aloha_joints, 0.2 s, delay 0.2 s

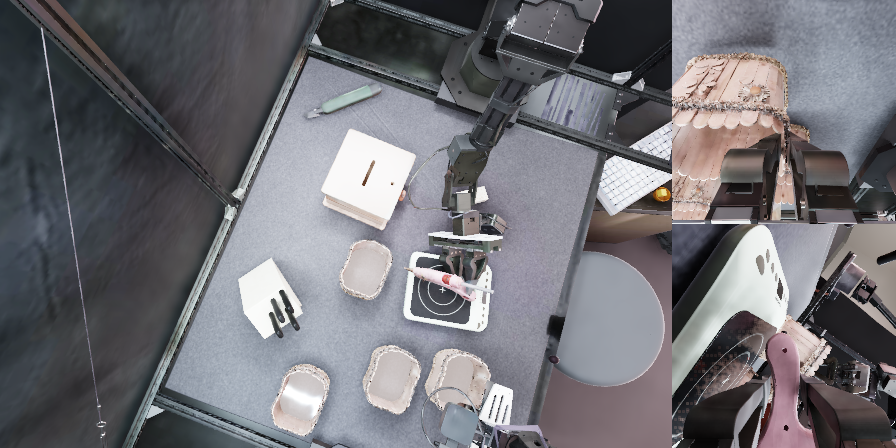R joints 0 23 43 151 53 67, -85 14 75, -39 87 -30, -60 1 80, 22. L joints -43 3 31 20 73 -141, -125 238 88, 43 -1 -90, 0 100 -1, 3. Camera 135 148 914, 7 -20 -98, -94 -35 0
[-0.757, 0.056, 0.548, 0.346, 1.282, -2.461, 0.05, 0.002, 0.393, 0.753, 2.642, 0.926, 1.161, 0.41]

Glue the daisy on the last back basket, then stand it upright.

[-0.759, 0.065, 0.549, 0.354, 1.283, -2.461, 0.00, 0.001, 0.402, 0.768, 2.638, 0.932, 1.156, 0.00]
